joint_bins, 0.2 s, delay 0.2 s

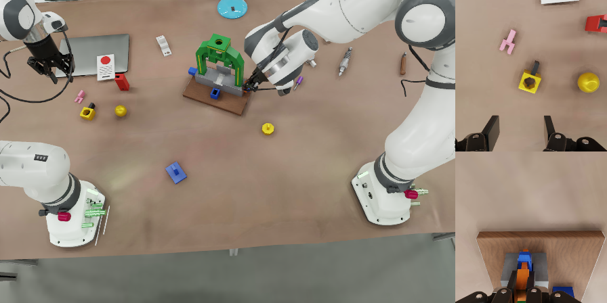R joints 15 27 39 -129 89 188 70, 406 -99 75, 22 46 -86, -90 43 0, 12. L joints -8 -16 9 -147 4 122 -2, 375 543 205, -17 -1 -99, 2 -100 1, 50. Camera -315 14 1057, 41 -2 -91, -6 -100 -1

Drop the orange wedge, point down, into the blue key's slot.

128 128 128 128 128 128 128 73 128 128 128 128 128 128 128 146
